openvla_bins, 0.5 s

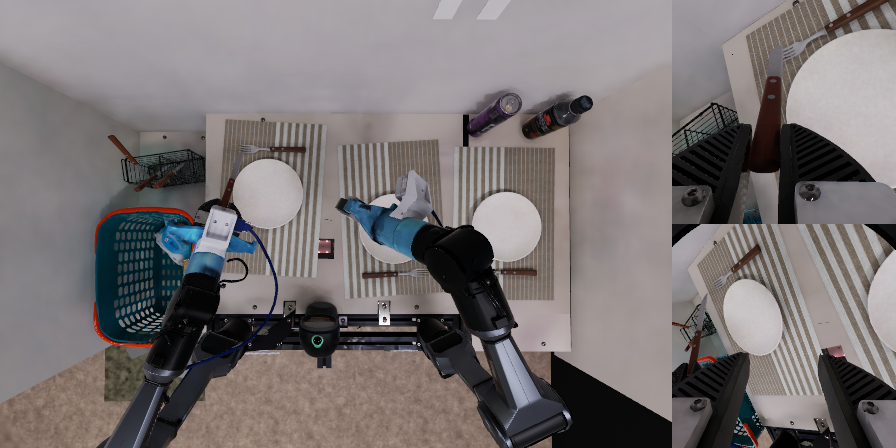R 40 -19 523, -46 -26 85, 74 41 53, 56. L -257 -38 581, -10 -71 70, 85 30 43, 17. Camera 761, 1 -2 -100

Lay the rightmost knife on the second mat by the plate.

81 109 147 96 102 145 148 182 134 134 136 121 188 0
